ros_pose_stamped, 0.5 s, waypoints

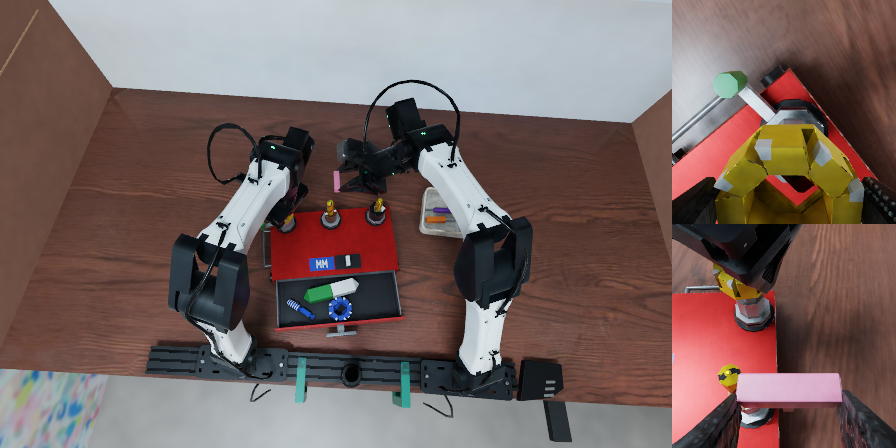R 396 52 198, -8 80 -60, 99 11 2, 45. L 335 193 139, 8 15 -98, 87 -49 0, 54. Camera -15 52 931, 38 1 -92, 7 -100 1
right_pose: {position: {x: 0.3956, y: 0.0524, z: 0.1983}, orientation: {x: -0.595, y: -0.669, z: -0.304, w: 0.327}}
right_gripper: {position: 0.0450}
left_pose: {position: {x: 0.3350, y: 0.1927, z: 0.1390}, orientation: {x: -0.859, y: -0.505, z: -0.074, w: 0.046}}
left_gripper: {position: 0.0538}

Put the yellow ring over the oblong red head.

right_pose: {position: {x: 0.3956, y: 0.0524, z: 0.1984}, orientation: {x: -0.594, y: -0.669, z: -0.305, w: 0.327}}
right_gripper: {position: 0.0000}
left_pose: {position: {x: 0.3366, y: 0.1887, z: 0.1269}, orientation: {x: -0.864, y: -0.497, z: -0.070, w: 0.048}}
left_gripper: {position: 0.0137}
